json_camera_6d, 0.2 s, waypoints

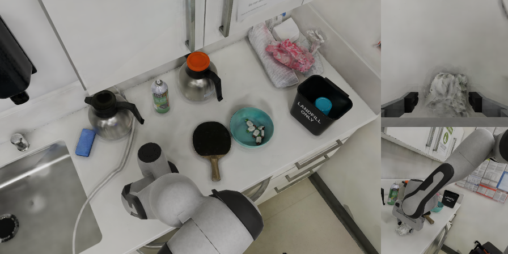R -113 203 1219, 2 46 89, -46 -79 42, 77. Camera 1212, -1 -46 -89
{"arm": {"position": [-0.113, 0.203, 1.219], "rotation": [-0.890, 0.413, -0.192, -0.455, -0.786, 0.418], "gripper": 0.077}}

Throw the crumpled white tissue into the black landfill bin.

{"arm": {"position": [-0.114, 0.208, 1.234], "rotation": [-0.890, 0.411, -0.198, -0.456, -0.788, 0.414], "gripper": 0.078}}
